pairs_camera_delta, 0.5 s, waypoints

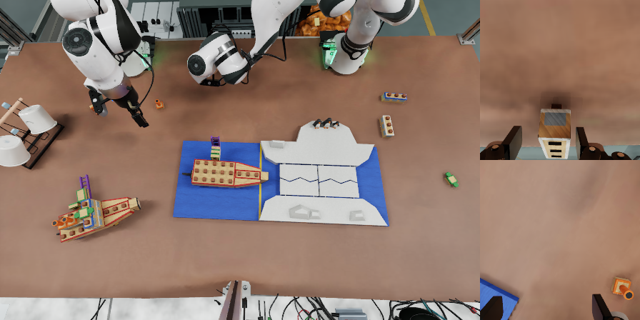R -368 -164 872, 2 33 94, -47 -83 30, 89. L -103 -471 1116, 13 -40 91, -99 -13 8, 58. Camera 936, -2 -33 -94

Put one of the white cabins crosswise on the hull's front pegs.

R: position x=+0 y=+0 z=+0 rotation rx=+0.0 ry=+0.0 rz=+0.1 grip=+1 | L: position x=-5 y=-3 z=+8 rotation rx=+1.5 ry=-0.3 rz=-0.4 grip=+1
